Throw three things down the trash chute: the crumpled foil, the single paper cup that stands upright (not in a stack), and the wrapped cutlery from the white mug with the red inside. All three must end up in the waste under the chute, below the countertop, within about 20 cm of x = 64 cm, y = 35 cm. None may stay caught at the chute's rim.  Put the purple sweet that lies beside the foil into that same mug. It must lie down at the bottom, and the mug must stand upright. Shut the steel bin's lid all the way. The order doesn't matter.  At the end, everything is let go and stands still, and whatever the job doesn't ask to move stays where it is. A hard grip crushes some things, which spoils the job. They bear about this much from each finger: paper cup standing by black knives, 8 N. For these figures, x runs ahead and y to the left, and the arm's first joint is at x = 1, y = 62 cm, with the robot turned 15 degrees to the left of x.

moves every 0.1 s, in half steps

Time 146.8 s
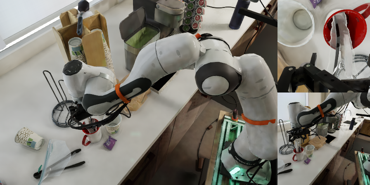C551 R436714392497600508411501455089e550609372

R471530509
R471528509
R473526508
R473528508
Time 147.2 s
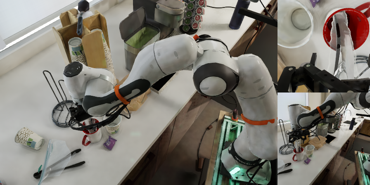C551 R435717393497600508411501455089e549611373

R472528506
R472530506
R472528506
R474522506
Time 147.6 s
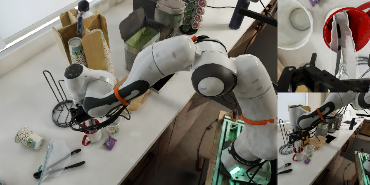C551 R435720393497600508411501455089e549612373

R474516506
R474512504
R474508504
R474508504
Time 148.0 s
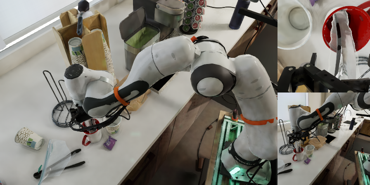C551 R434720393497600507411500455089e548613373

R478510504
R484510501
R490506499
R496502498
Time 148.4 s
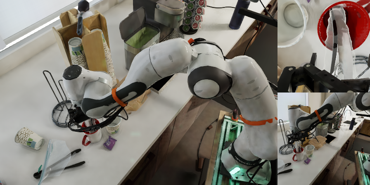C551 R432722394496600508411500454089e546615373

hold
R502496500
R504496502
R506496501
R506498499
R506498499
R506498499
R506498499
R506498499
R506498499
R506498499
R506498499
R506498499
R506498499
R506498499
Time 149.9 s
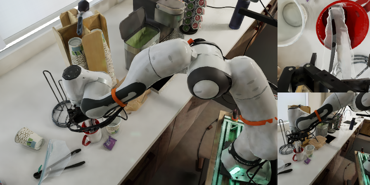C551 R431721394496600508411500454089e546615373

R504498500
hold
hold
hold
hold
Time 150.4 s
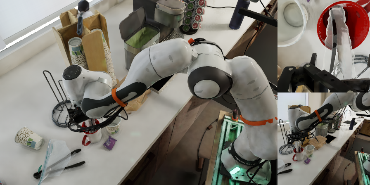C551 R432721394496600508411500454089e546614373

R502500500500502498460
R502500500500502498460
R500500500498502500460
R498500498498502500460
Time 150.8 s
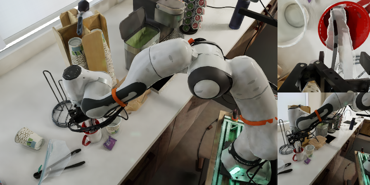C551 R432721394496600508411500454061e546614373

R498500498498500500460
R498500498498500500460
R498500498498500500460
R498500498498500500463
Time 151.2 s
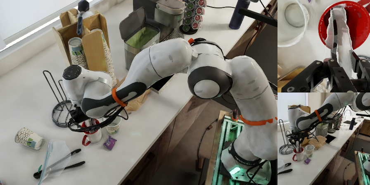C551 R432721394496600508411500454024e546614373

R498500498498500500472
R498500496498500500481
R498500496500500500482
R498500496500500500482
R498500496500500500482
R498500498
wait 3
R496474502
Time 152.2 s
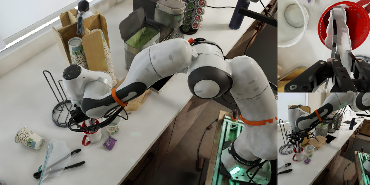C551 R432721394496600508411500454019e547614373

R494448505
R495412509
R495386510
R495372512
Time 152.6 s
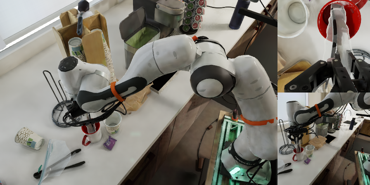C551 R431709395497600508411500455019e548612372

R495368512
R495378514
R495388514
R495428510
